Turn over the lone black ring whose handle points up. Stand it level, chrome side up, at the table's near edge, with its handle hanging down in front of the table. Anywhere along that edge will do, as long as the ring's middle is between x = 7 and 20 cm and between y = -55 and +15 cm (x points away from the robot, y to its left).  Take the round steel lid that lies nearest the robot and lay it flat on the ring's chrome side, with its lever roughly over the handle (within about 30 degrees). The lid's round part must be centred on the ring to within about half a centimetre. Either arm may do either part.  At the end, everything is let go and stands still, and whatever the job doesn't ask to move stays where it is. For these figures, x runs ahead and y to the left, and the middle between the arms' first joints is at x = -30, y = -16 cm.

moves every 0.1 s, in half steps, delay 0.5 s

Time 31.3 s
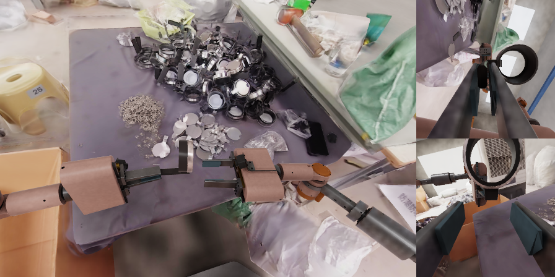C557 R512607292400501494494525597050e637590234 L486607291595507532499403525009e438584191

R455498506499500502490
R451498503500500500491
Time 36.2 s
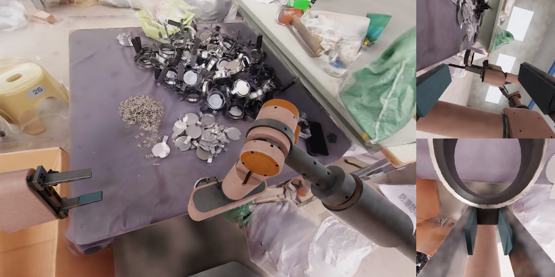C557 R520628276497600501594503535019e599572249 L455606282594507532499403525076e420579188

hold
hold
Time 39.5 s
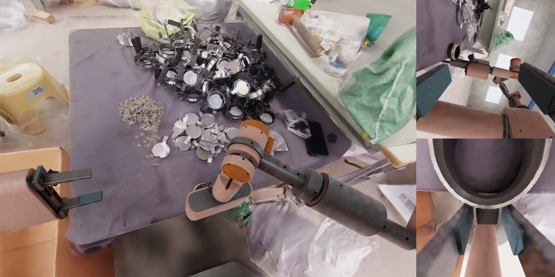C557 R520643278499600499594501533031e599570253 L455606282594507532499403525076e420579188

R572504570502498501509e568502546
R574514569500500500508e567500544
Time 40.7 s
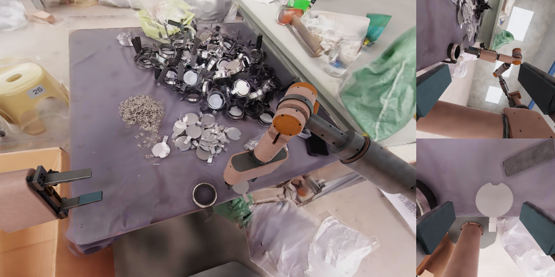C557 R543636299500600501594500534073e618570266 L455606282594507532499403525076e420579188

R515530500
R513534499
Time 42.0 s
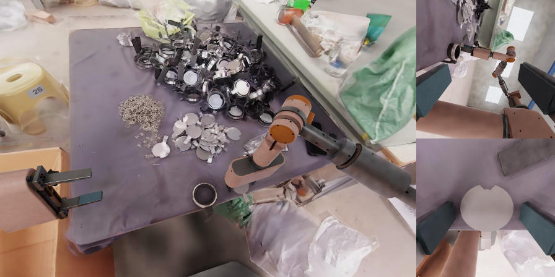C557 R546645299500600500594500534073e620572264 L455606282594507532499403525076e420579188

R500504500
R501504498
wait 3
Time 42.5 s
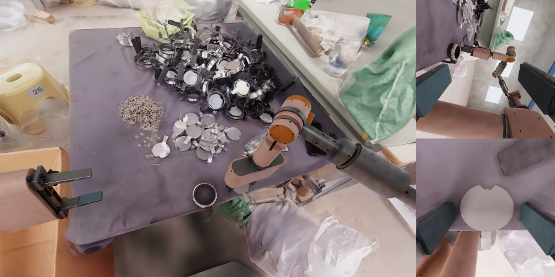C557 R546645299500600500594500534073e619572264 L455606282594507532499403525076e420579188

hold
R500502500500500500495
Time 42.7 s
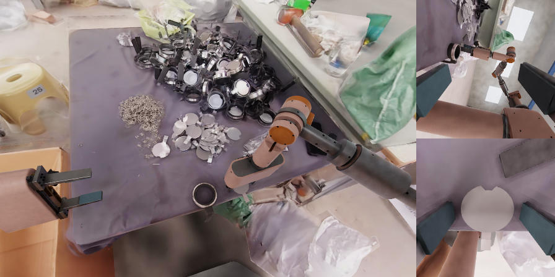C557 R545645300500600501594499535073e620572264 L455606282594507532499403525076e420579188

R500502500500500500495
R501502498500500500491
R501502498500500500495
R500502500498500499491
R500502500498500499495
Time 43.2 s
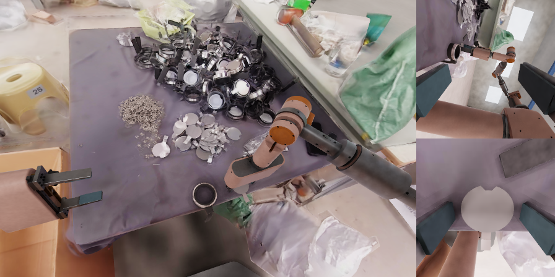C557 R545645300500600501594500535071e620572264 L455606282594507532499403525076e420579188

R500500500
R500500500
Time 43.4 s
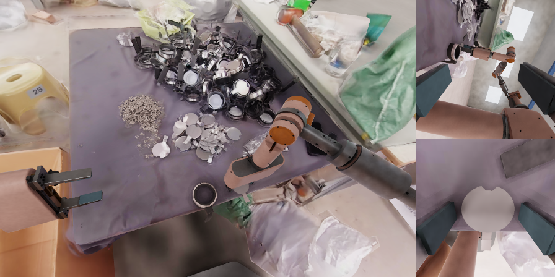C557 R545645300500600501593500535067e620572264 L455606282594507532499403525076e420579188

hold
R500500500
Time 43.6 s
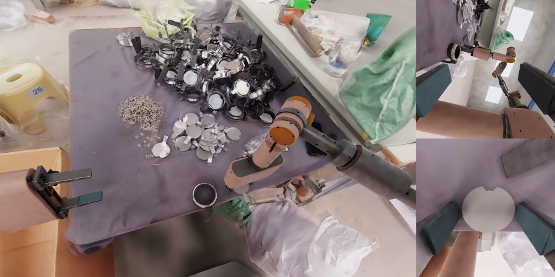C557 R545645300500600501593500535062e620572264 L455606282594507532499403525076e420579188

R500498500
R502496501
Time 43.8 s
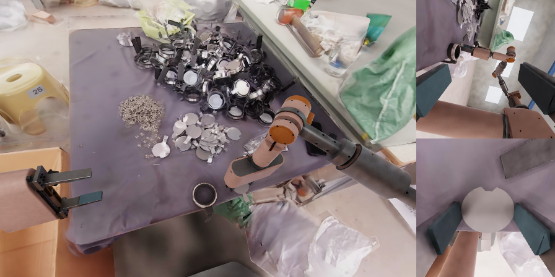C557 R545645300500600501594500535058e619572264 L455606282594507532499403525076e420579188

hold
R500500500
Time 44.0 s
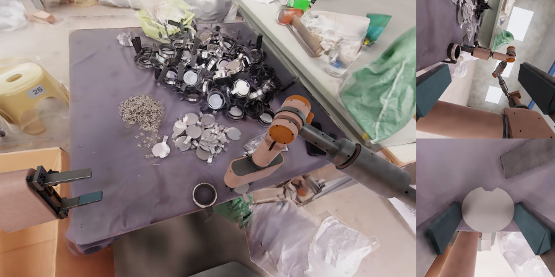C557 R545645300500600500594500535059e619572264 L455606282594507532499403525076e420579188

R501502498
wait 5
R500500500
R500500500500500500495
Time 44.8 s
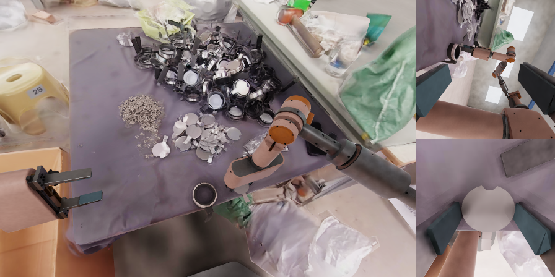C557 R545645299500600500593500536059e619572264 L455606282594507532499403525076e420579188

R499500502500500500495
R500502500500500500491
R500502500500500500495
R500500500500500500491
R500500500500500500495
R500500500500500500495
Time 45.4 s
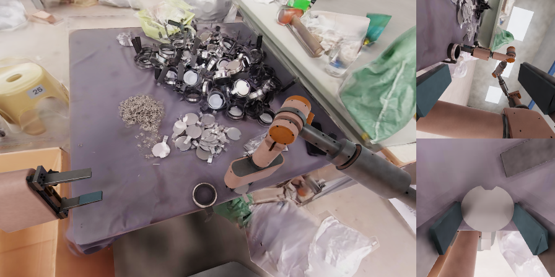C557 R545645299500600500593500536056e619572264 L455606282594507532499403525076e420579188

R500482500500500500495
R500462500500500500506
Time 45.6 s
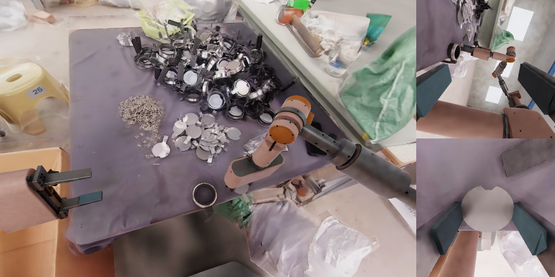C557 R545645299500600500593500535055e619572264 L455606282594507532499403525076e420579188

R484440498
R473428494
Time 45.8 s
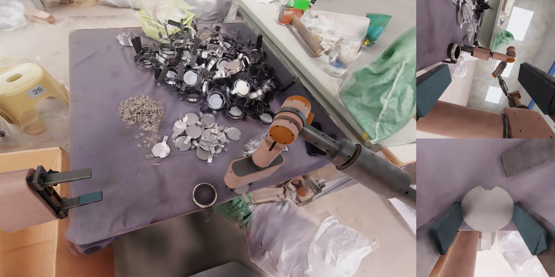C557 R545645299500600500593500536055e619572264 L455606282594507532499403525076e420579188

R435456482
R400490472
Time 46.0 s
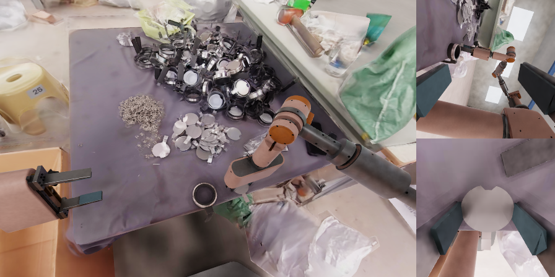C557 R545645299500600500593500536055e619572264 L455606282594507532499403525076e420579188

R399502467
R413504469
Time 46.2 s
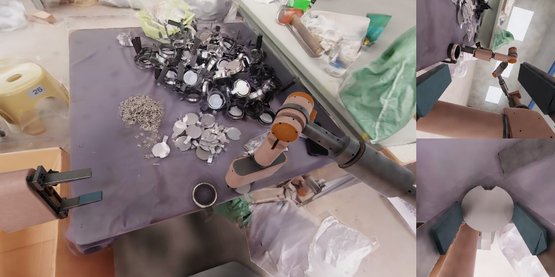C557 R546641299501600500594499535055e619571265 L455606282594507532499403525076e420579188

R432500477
R449500482
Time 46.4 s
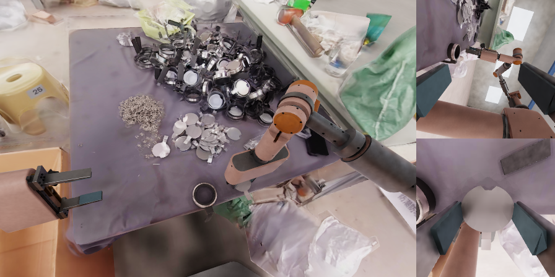C557 R542634298501600500594499535055e616569266 L455606282594507532499403525076e420579188

R467500491
R481500495
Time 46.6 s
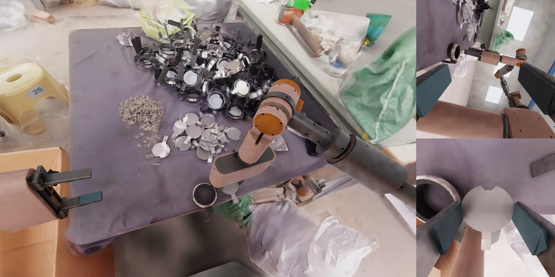C557 R531634294500600500594500535055e607566265 L455606282594507532499403525076e420579188

R490500497
hold
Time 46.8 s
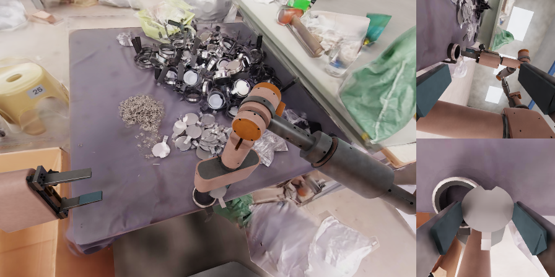C557 R523634292500600500594500535055e600563263 L455606282594507532499403525076e420579188

hold
hold
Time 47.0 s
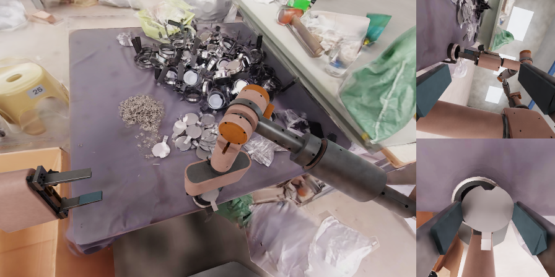C557 R518634290500600500594500535055e595561261 L455606282594507532499403525076e420579188

R499508498
R497516495
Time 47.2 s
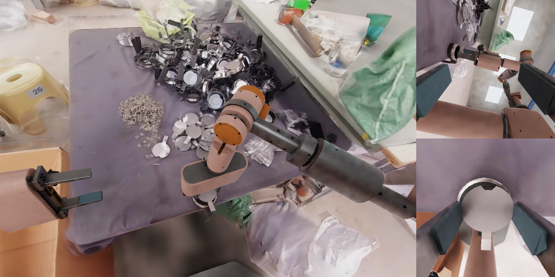C557 R517635290500600500594500535055e594561261 L455606282594507532499403525076e420579188

R499514498
R500510500
